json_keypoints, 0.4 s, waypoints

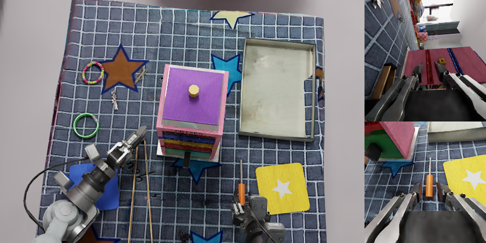R 257 -152 21, 64 12 -76, 4 -99 -12, 39. L 401 115 95, 77 -64 0, 0 0 100, 30. Camera 137 3 1155, 27 1 -96, 4 -100 0
{"right": {"points": [180.1, -166.5, 112.3, 255.9, -122.6, 25.1, 258.3, -181.1, 17.8]}, "left": {"points": [308.9, 190.9, 95.9, 401.5, 114.4, 120.4, 401.4, 114.6, 70.4]}}

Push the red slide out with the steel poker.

{"right": {"points": [178.4, -165.9, 109.2, 254.1, -124.4, 21.8, 256.6, -177.3, 15.1]}, "left": {"points": [308.9, 190.9, 95.9, 401.5, 114.4, 120.1, 401.4, 114.7, 70.6]}}
